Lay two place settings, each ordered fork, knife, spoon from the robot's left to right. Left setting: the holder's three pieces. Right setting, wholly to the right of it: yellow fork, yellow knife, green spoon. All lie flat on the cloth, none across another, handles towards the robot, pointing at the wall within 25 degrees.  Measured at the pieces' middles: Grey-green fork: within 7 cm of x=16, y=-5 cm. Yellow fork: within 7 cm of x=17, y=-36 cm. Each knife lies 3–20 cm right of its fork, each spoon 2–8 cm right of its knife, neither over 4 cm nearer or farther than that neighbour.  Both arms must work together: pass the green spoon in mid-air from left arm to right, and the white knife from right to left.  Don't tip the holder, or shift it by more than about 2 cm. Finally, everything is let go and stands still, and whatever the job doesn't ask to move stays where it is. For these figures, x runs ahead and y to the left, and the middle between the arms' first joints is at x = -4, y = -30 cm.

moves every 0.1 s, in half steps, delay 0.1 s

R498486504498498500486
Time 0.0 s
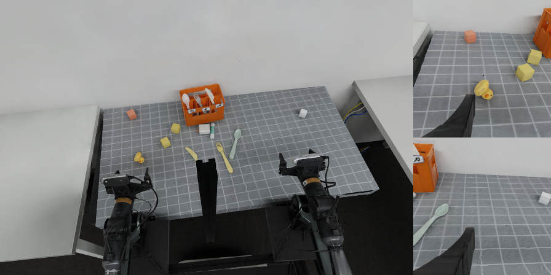C558 R576695353490532594599494512100 L430699338494538592600497508100

R497474506494498497486
R492436521488494497479
R487404533484492494485
R476382558483490492480
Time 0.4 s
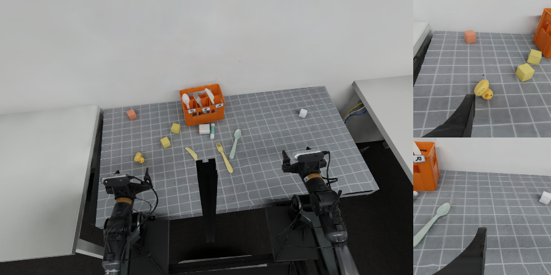C558 R575687356488539591599494515072 L430699338494538592600497508100

R472376574481490490487
R463384591481492488482
R457394602483494486487
R450414614485500486488
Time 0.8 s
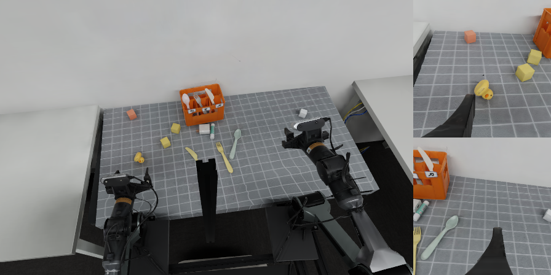C558 R569667369484549586597491523047 L430699338494538592600497508100

R448428621485500484493
R435456624487500485500
R427476625491500485500
R417506620493500485500
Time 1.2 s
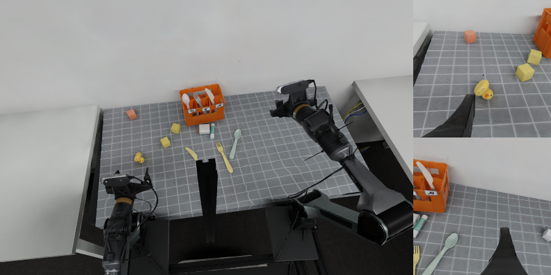C558 R558658390488558581596485525040 L430699338494538592600497508100

R412526618495502485500
R405538609499500486500
R401546603501500486500
R396556592503498488500
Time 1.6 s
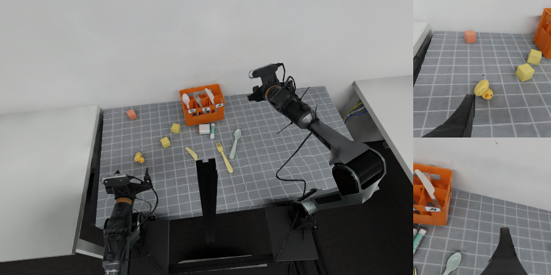C558 R542665409493561579594478526040 L430699338494538592600497508100

R393562586505496488500
R388568575505494490500
R384572569507492491500
R382578556509490493500
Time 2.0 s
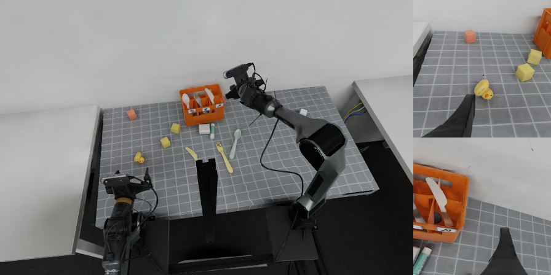C558 R524679422495562579591471528040 L430699338494538592600497508100

R381582548509488495500
R390580537509488495500
R397574528508488497500
R424552518506492497500
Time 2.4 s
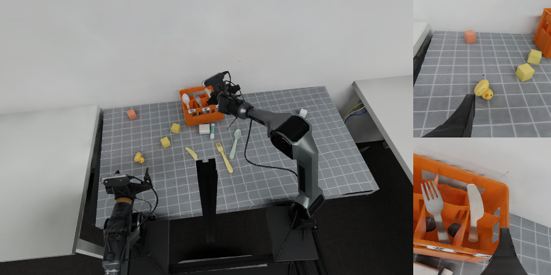C558 R506695428493560580588466533040 L430699338494538592600497508100

R446532513506494499500
R471508509506496501500
R487496509
R491490507
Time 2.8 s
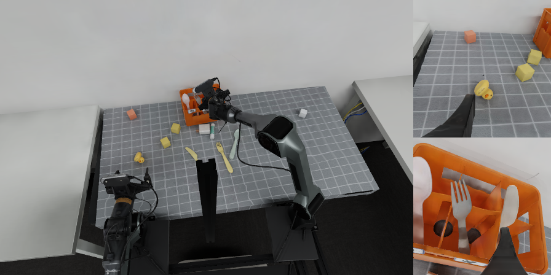C558 R500701429492559580587465535040 L430699338494538592600497508100

R493490505
R494492503
R494494503
R494494503
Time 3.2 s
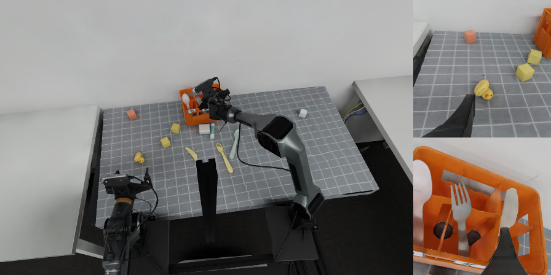C558 R500700429491558581587465535040 L430699338494538592600497508100

R496496502
hold
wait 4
R497506510
R494514518
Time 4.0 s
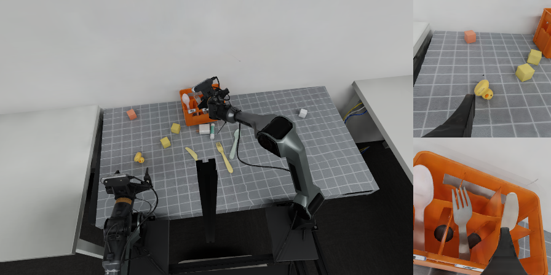C558 R499700430491558581587465535040 L430699338494538592600497508100

R490528537
R489540553
R492542558
R501538552
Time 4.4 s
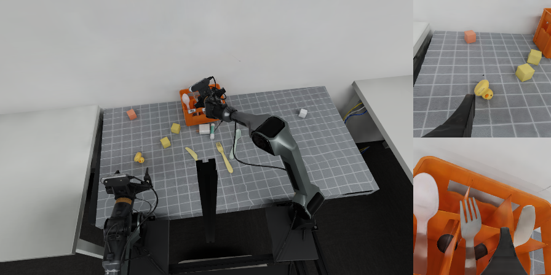C558 R495705436490557581587465535040 L430699338494538592600497508100

R504526537
R506514523
R507506513
R507502509
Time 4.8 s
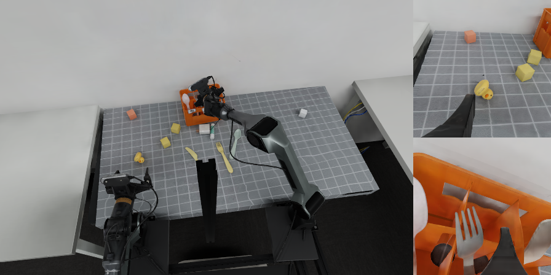C558 R495709440490557581587465535040 L430699338494538592600497508100

R507500507
R510502505
R510502505
R510502505
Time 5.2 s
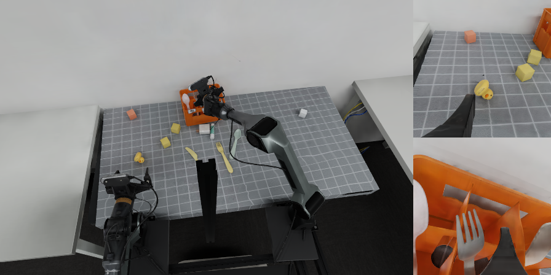C558 R494708441490557581587465535040 L430699338494538592600497508100

R510502503500502500460
R506500503500500500460
R502502500500500500476
R498502498500500500483
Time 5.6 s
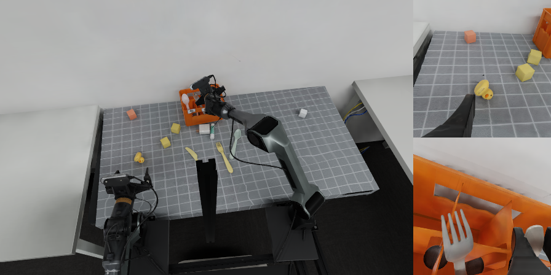C558 R496708442491557581587465535018 L430699338494538592600497508100

R496502496500498500483
R498502498500500500483
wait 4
R501496494 L504486500496502500460
R503492490 L508470503494506501460
R504470480502500502490 L521432512486514503460
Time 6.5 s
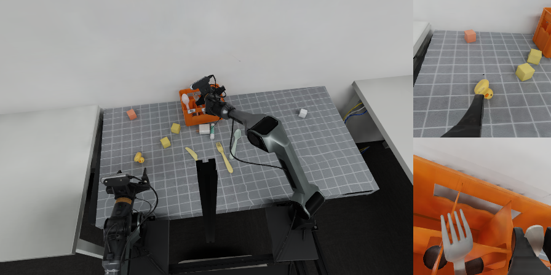C558 R497708441491557581587465534018 L430698338494539592600497508065

R503448474504498502490 L532402519478522504479
R499414470510498505490 L554400540467530507492
R497384472513498507490 L571414555459536510500
R499362474519500510490 L593450574454540515500
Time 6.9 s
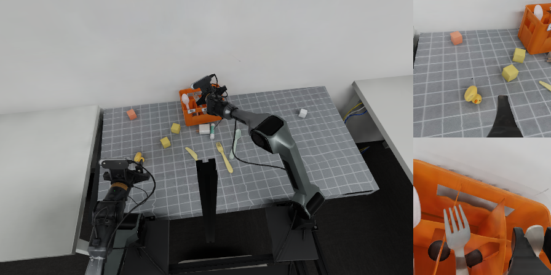C558 R497699437488555582588467534018 L438683343508555583600500490045

R504354476521500510490 L606476585454540519500
R513356475519504510490 L618506588457538524500
R519358472517504510490 L628524583461538526500
R524384462501512514490 L638542568465538527500
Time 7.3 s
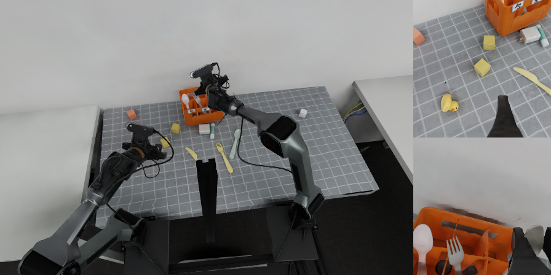C558 R497676433484545588591471531018 L457682358517576563594507467045

R527410454486516519490 L639554558469536529500
R530458445466524523490 L638568542473532529500
R530492439453528525490 L638574530477530530500
R531532433443532528490 L627576517483528526500
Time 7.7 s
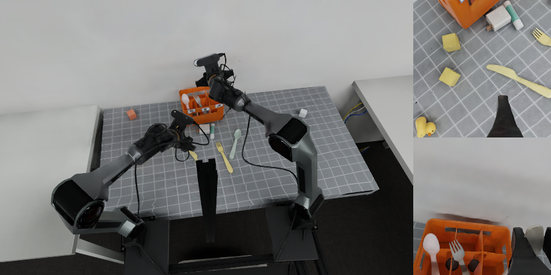C558 R501667426489555583597487521018 L481694366514588545583514446045

R529556431441532530490 L618576508485526525500
R527570430439530530490 L586556503490518519500
R529576431440532532490 L558538500495512514500
R533584433439534530490 L528516499497504508500
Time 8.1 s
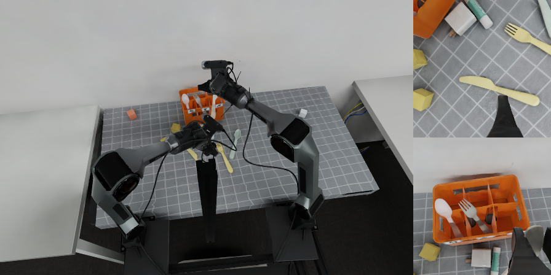C558 R505678415491578562600508505018 L497706366508593536573519434045

R533586433439534530490 L514504499
R531586431439532530490 L506498501
R529584431440532532490 L504496500
R527582430440532532490 L504496500
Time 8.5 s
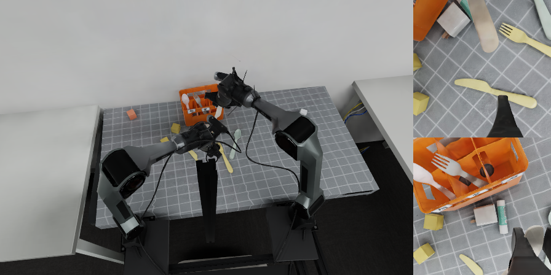C558 R511694404486593534595522479018 L498707366507593536572520434045

R523582432440532534490 L504496500
R518574440446530533490
R516566445451528531490
R508544461465518525490
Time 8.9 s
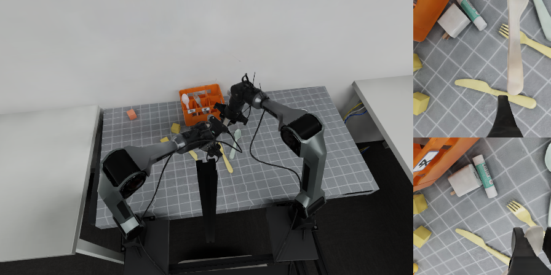C558 R516708394475597506584525452018 L498706366507593536572520434045

R503528472476512520490
R497512488489504511490
R496504496495500508490
hold
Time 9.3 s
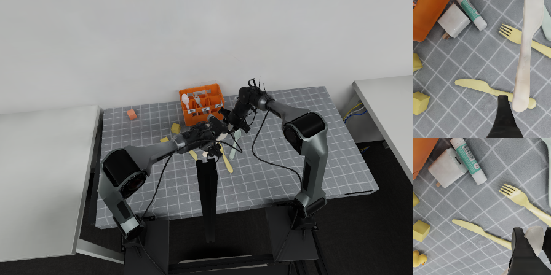C558 R517712390468595498579525444018 L498706366507593536572520434045

hold
hold
hold
hold
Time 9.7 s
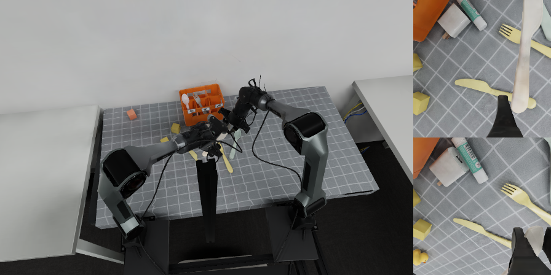C558 R517712390467595498579526444018 L498706366507593536572520434045

hold
hold
hold
L500510502
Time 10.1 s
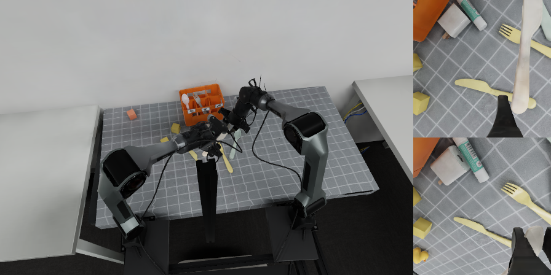C558 R517712390467594498579527445018 L498706366507593536572520434045

L498520504498500502500
L499542506494500501500
L499558510492498501500
L499560512492498501500
L497556510494500501500
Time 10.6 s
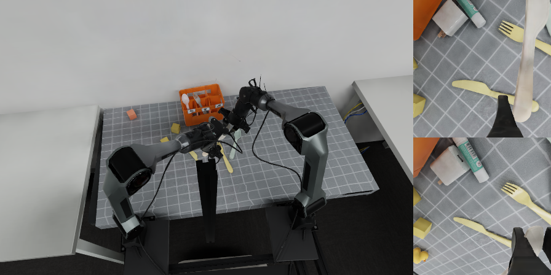C558 R517712390467594498579527445018 L499713368504594533572520434045

L497540506
L498528504
L498516502
L496510500
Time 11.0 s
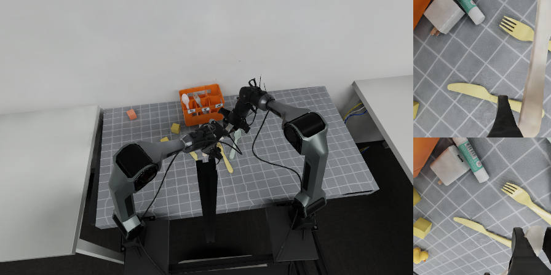C558 R517712390467594498579527445018 L499718369504595532572520433045

L496508500
L496508500
L496508500
L494508499
L496506498498500498460
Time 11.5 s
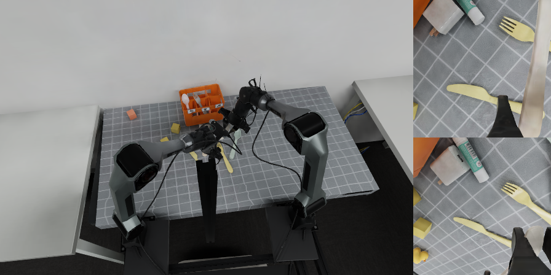C558 R517712390467594498579527445018 L498719369504595532572519433045

L498504498498500500460
L500500498498500500471
L500498498500500500481
L500498500500500500481
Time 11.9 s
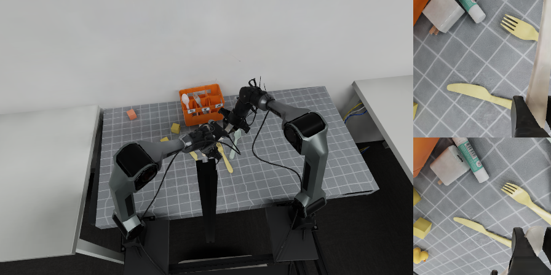C558 R517712390467594498579526445018 L498719369504595532572519433019

L500500500500498500481
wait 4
R500500500500500500523
R500500500500500500523
R500500500500500500517
hold
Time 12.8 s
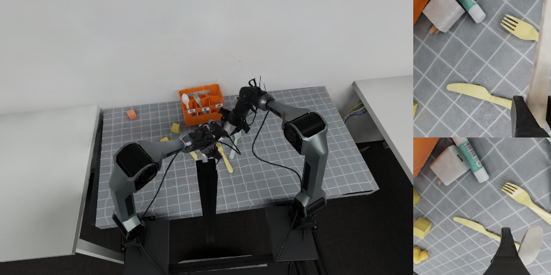C558 R517712390467594498579526445040 L498719369504595532572519434019

hold
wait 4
R502492500 L491504489496494498490
R506484501 L482508478494488497490
R515464512504496498500 L455524445488470495490
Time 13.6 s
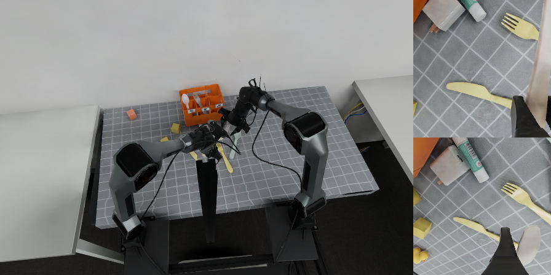C558 R517712390467594498579526445040 L497720368503595530574518435019

R522446522510492499500 L436530421483454492490
R516440540522480504500 L420538399479438490490
R509446551529470507500 L415542391477432488490
R483462549535456514500 L411544386477428486490
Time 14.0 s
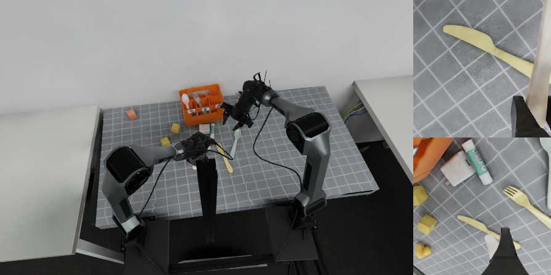C558 R519705395465594502582531453040 L483726352497598519591511459019

R462474540536448520500 L411544384477426486490
R438482532537446528500 L418546395479430488490
R425486527539446532500 L425548402479436488490
R423486528543448532500 L449552432487454489490
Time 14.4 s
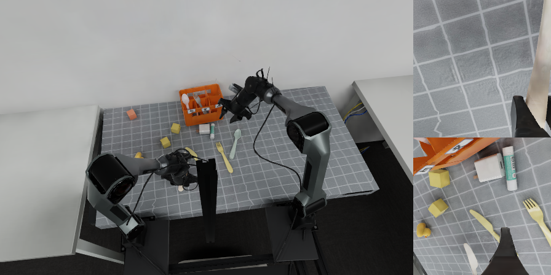C558 R512701400452587506586549486040 L467734333496600504600504497019

R423484528545450531500 L468552457493470491490
R429486531549454529500 L490544483499484494490
R431486531553456528500 L499540494500494496490
R438484538560462524500 L500528496
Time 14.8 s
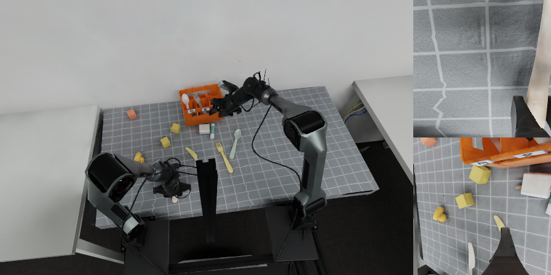C558 R501699405435575512575562522040 L464742328499600501599501510019

R443486543562466520500 L500520498
R451488547565470513500 L498512498
R457492548567474509500 L496508496
R467496551568480503500 L496504496
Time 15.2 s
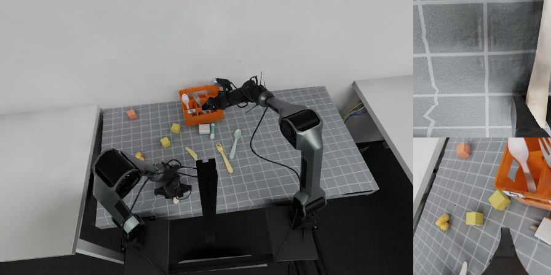C558 R493698412425562523562555555040 L464744328500600501599500511019

R474500554569484497500 L496504496
R486508555565488491500 L496504496
R494514556564492484500 L496504496
R501520550558494480500 L496502496
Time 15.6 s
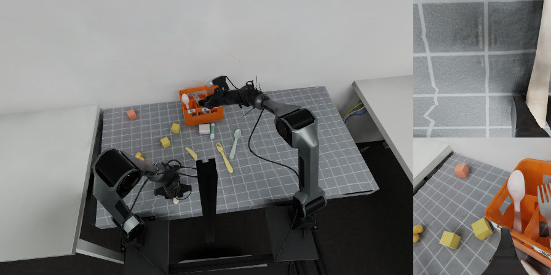C558 R491698421424553538558529576040 L464744328500600501599500512019

R506522545553498477500
R505518531536498480500
R502514518526498485500
R497508506513498493500
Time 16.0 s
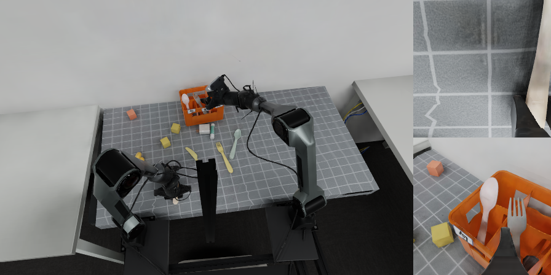C558 R493702428430551550559504580040 L464744327500600501599500511019

R494504499506498497500
R494502495
R494502495
R493502493
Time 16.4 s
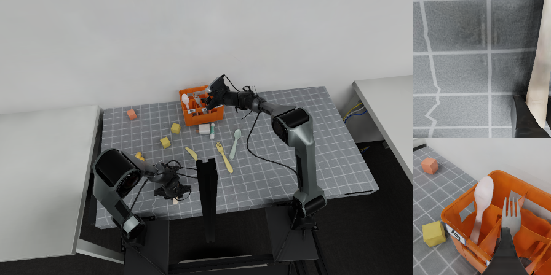C558 R493702429430550551559500581040 L464744327500600501599500511019

R493502493
R494502495
R496502498
hold
hold
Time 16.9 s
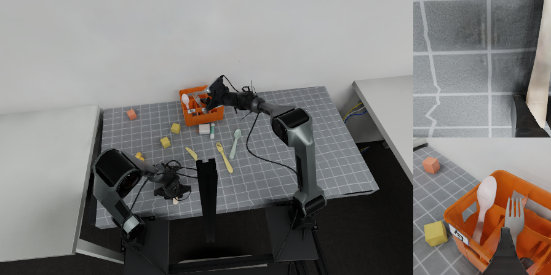C558 R492702428430550550559500581040 L464744327500600501599500511019

hold
R491506505502500498500
R483512510502498496500
R463522524507496495500
R448526537509494495500
R448526539508496497500
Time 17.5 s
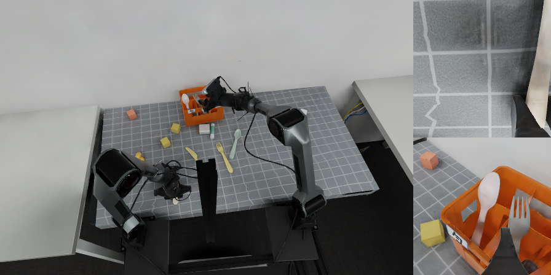C558 R487707431430552550557497582040 L464744327500600501599500511019

R454524536506496497500
R469512525
R482502518
R493494511
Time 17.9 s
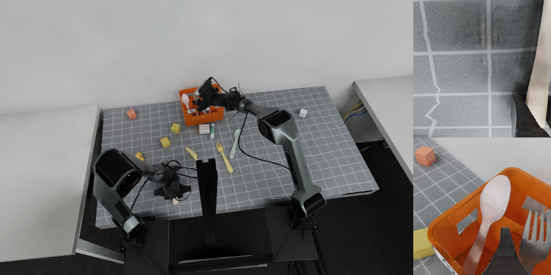C558 R481712435430552549555495583040 L464744327500600501599500511019

R497490508
R497490506
R497490506
R497490506
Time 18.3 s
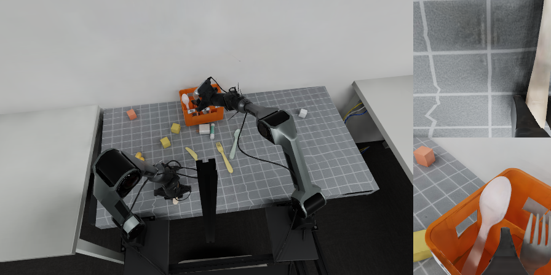C558 R481712435430552549555494583040 L464744327500600501599500511019

R499492506
R500494504502502502460
R500498502500502500460
R500500500500500500476
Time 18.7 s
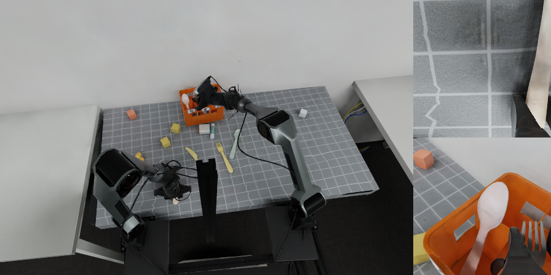C558 R481711436430551550556494583023 L464744327500600501599500511019

R500500500500500500478
R500498500500500502478
R500498500500500502478
hold
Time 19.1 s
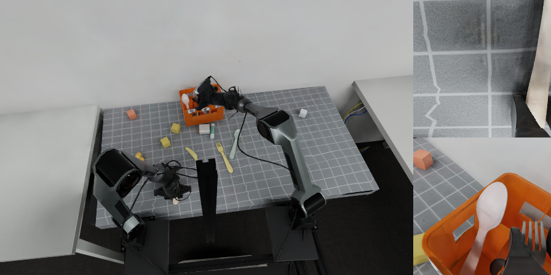C558 R481711436430551551556494583023 L464744327500600501599500511019

hold
hold
hold
R500496496 L500500500500500500518
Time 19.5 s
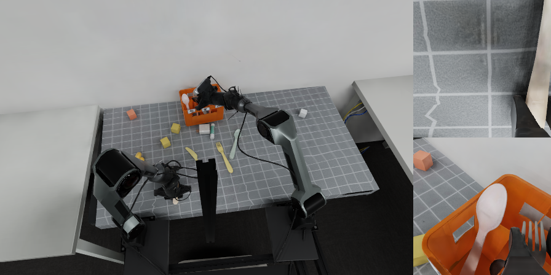C558 R481711436430551551556494583023 L464744327500600501599500511019

R499488494 L500500500500500500518
R495464489504500502490 L500500500500500500514
R491438485506500505490
R487402487511500507490 L500492502
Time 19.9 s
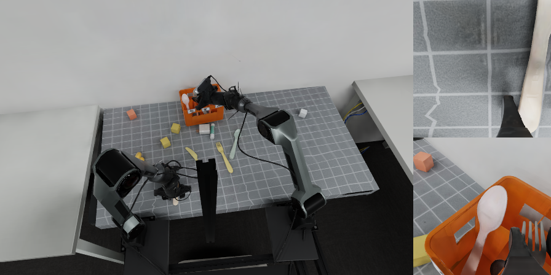C558 R480707435430550551555494583023 L464744327500600501599500511036

R489378491513500511490 L500484502
R495364489517502514490 L485464505504496500500
R501354488521502514490 L471448509506494503500
R498352480518500516490 L436438518512488505500
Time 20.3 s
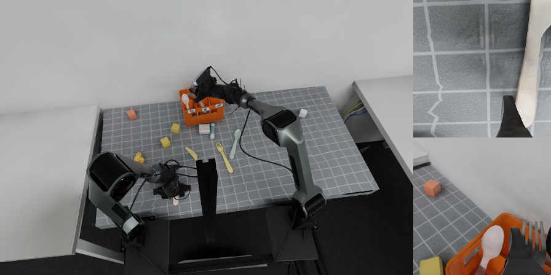C558 R479687433426540554556491582023 L463739329501600504599498512036

R495358473515498516490 L403436524517484510500
R468388457497490514490 L376438530523480512500
R441412444483484512490 L362440532527480515500
R418452421463480510490 L356442536527480515500
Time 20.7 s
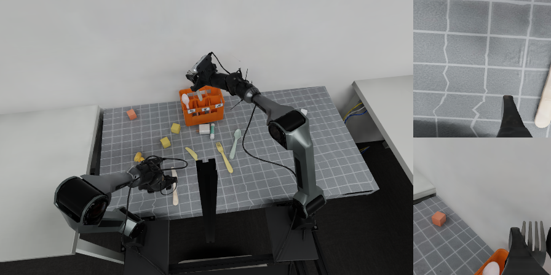C558 R475667429421532553554494584023 L445728334496598517597500523036

R409486408451480505490 L354440535527480515500
R411536405442486498490 L356440534529480515500
R417568405439490492490 L358438536529480513500
R425594404437496486490 L371438539529482511500
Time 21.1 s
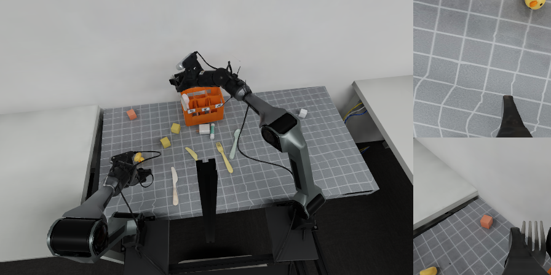C558 R460668413416543533545521587023 L421720338485594529593504537036

R429608402436500481490 L383436544531484509500
R438616399438506476490 L414448538525490509500
R446618396438510474490 L439460530519492506500
R457620393443514468490 L468476521512494503500
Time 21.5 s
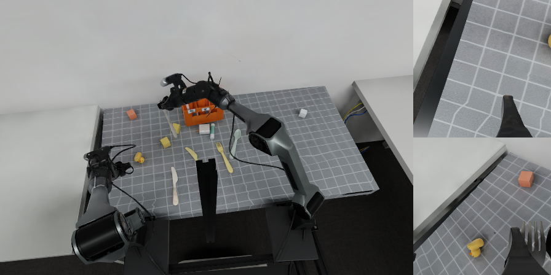C558 R448687396423562514550545574023 L406712343479589539590503543036

R463620394445518466490 L482486516508496501500
R475620393448526461490 L490490515
R483622392452532457490 L493492513
R495622393458538454490 L491492513
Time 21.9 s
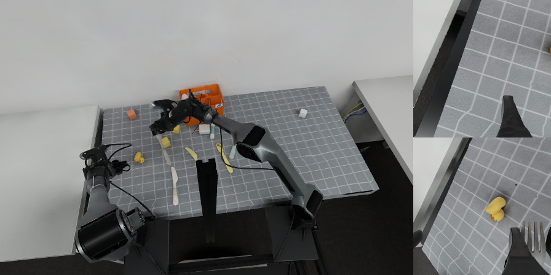C558 R443708377439580500568552551023 L405712343478589541590502544036

R501620396463542450490 L491492513
R509614408473542453490 L493492509
R516608419480542456490 L497496506
R515592447489532467490
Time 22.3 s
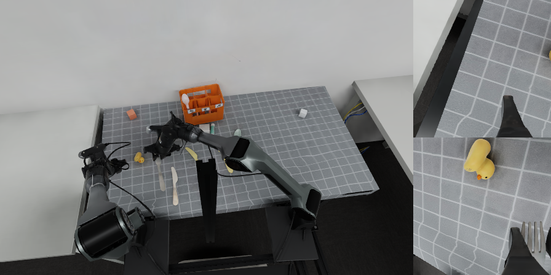C558 R444728359463593494589538524023 L404711345478588542589501545036

R511578471496524478490
R505556490499514490490
R502540502502506496490
R499524508
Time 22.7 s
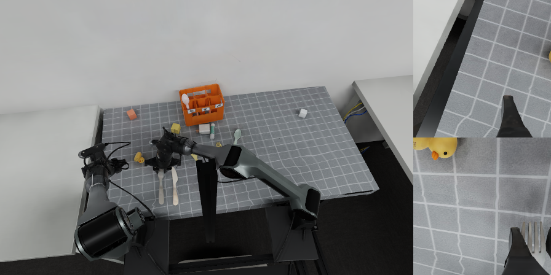C558 R445738354472596494595529515023 L404711345478588542589501545036

R499518510
R499512510
R501510508
R501506508
